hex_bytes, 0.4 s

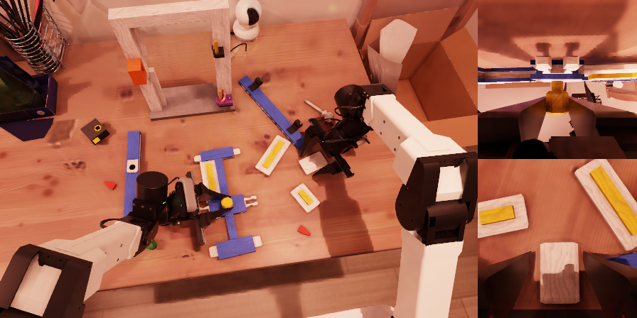R 188 731 309, -45 86 -22, -42 1 91, 59. L -26 709 197, 91 35 22, -22 -3 97, 26. Camera 752, 0 91 40, 100 0 0

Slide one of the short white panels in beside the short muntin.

7E17FE8358077FA804CEE7FA8007FD7FB7F480AFFF
